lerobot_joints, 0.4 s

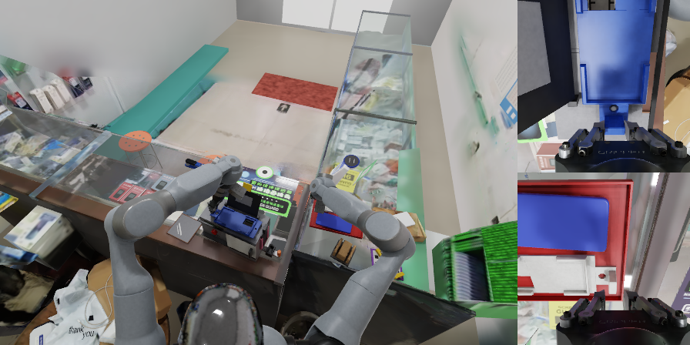R joints -132 -51 69 74 -25 24 -37, 686 -401 65, 47 -17 -87, 33 94 -1, 25. L joints 119 85 -72 -71 -39 18 77, 567 94 188, 14 26 -95, -88 48 0, 26. Camera -105 -49 1154, 67 -5 -74, -6 -100 1
{"right_j1.pos": -131.5, "right_j2.pos": -51.2, "right_j3.pos": 69.0, "right_j4.pos": 74.2, "right_j5.pos": -25.3, "right_j6.pos": 24.3, "right_j7.pos": -37.1, "right_grip.pos": 24, "left_j1.pos": 119.2, "left_j2.pos": 84.6, "left_j3.pos": -72.1, "left_j4.pos": -71.3, "left_j5.pos": -39.2, "left_j6.pos": 17.8, "left_j7.pos": 77.5, "left_grip.pos": 26}

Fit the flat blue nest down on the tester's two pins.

{"right_j1.pos": -131.5, "right_j2.pos": -51.2, "right_j3.pos": 69.0, "right_j4.pos": 74.2, "right_j5.pos": -25.3, "right_j6.pos": 24.3, "right_j7.pos": -37.1, "right_grip.pos": 25, "left_j1.pos": 120.1, "left_j2.pos": 84.1, "left_j3.pos": -73.2, "left_j4.pos": -71.2, "left_j5.pos": -38.1, "left_j6.pos": 18.5, "left_j7.pos": 77.9, "left_grip.pos": 0}
